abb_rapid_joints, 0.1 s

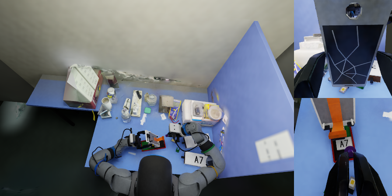R joints -53 -60 34 -9 32 35 72, 260 -82 162, -6 68 -73, 100 4 -5, 7. L joints -37 64 -76 -1 -69 -55 -40, 224 30 188, 18 -93 32, -98 -19 -1, 64. Camera 6 42 1026, 50 2 -87, 8 -100 2
T_ROB_R: MoveAbsJ [-53.3,-60.5,34.4,-9.5,32.3,35.3,72.4], vmax, fine, tool0;
T_ROB_R: g_MoveTo 6.6;
T_ROB_L: MoveAbsJ [-36.5,63.9,-76.2,-1.3,-69.0,-54.6,-39.6], vmax, fine, tool0;
T_ROB_L: g_MoveTo 63.9;

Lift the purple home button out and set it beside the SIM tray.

T_ROB_R: MoveAbsJ [-54.0,-59.9,36.4,-7.4,29.4,34.9,72.0], vmax, fine, tool0;
T_ROB_R: g_MoveTo 1.5;
T_ROB_L: MoveAbsJ [-38.6,66.1,-76.6,-2.5,-68.5,-51.2,-38.7], vmax, fine, tool0;
T_ROB_L: g_MoveTo 51.8;
